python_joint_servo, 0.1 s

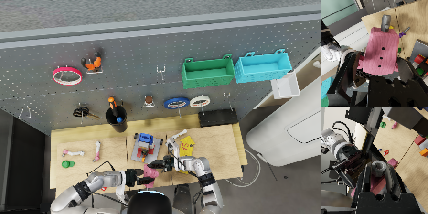R joints -32 -22 18 8 68 70 32, 217 35 208, -7 95 -29, 38 -24 -89, 22. L joints -15 72 -39 -30 83 -32 8, 172 43 194, 19 -84 -50, 44 53 -73, 68. Camera 75 -10 1257, 36 2 -93, 8 -100 1
right.servo_j([-0.552, -0.387, 0.321, 0.138, 1.194, 1.223, 0.559])
right.gripper.move(0.022)
left.servo_j([-0.270, 1.258, -0.673, -0.522, 1.444, -0.560, 0.135])
left.gripper.move(0.068)

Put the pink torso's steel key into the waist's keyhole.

right.servo_j([-0.551, -0.387, 0.321, 0.138, 1.194, 1.224, 0.561])
right.gripper.move(0.000)
left.servo_j([-0.249, 1.314, -0.649, -0.536, 1.422, -0.558, 0.167])
left.gripper.move(0.069)
